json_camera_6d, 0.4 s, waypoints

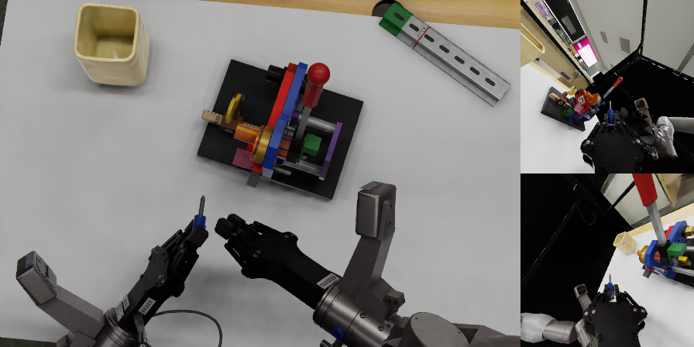R -34 60 912, -78 -51 36, 51 -18 84, 14. L -73 68 937, 61 -78 -14, 23 34 -91, 12. Camera 1087, 0 -20 -98
{"right": {"position": [-0.034, 0.060, 0.912], "rotation": [0.363, -0.841, -0.400, 0.510, -0.180, 0.841], "gripper": 0.014}, "left": {"position": [-0.073, 0.068, 0.937], "rotation": [-0.757, -0.527, -0.386, 0.227, 0.341, -0.912], "gripper": 0.012}}

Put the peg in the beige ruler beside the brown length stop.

{"right": {"position": [0.010, 0.048, 0.915], "rotation": [0.364, -0.837, -0.408, 0.516, -0.184, 0.837], "gripper": 0.014}, "left": {"position": [-0.073, 0.068, 0.939], "rotation": [-0.729, -0.534, -0.429, 0.283, 0.335, -0.899], "gripper": 0.000}}
